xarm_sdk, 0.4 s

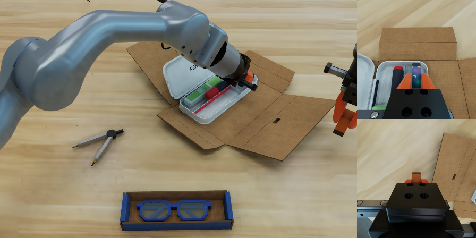R 319 -241 129, 0 0 -100, 57 82 0, 17. L 550 -115 30, 51 -47 -72, -68 -73 0, 14. Camera -62 19 521, 69 4 -72, 4 -100 -1
right.set_servo_cartesian([318.6, -240.5, 128.7, -179.8, 0.1, 145.2])
right.set_gripper_position(159)
left.set_servo_cartesian([549.6, -114.6, 30.2, 179.7, -44.1, -42.5])
left.set_gripper_position(131)

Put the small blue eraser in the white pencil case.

right.set_servo_cartesian([318.5, -240.5, 128.6, -179.7, 0.1, 145.3])
right.set_gripper_position(0)
left.set_servo_cartesian([550.2, -113.2, 26.6, 180.0, -43.9, -42.3])
left.set_gripper_position(271)
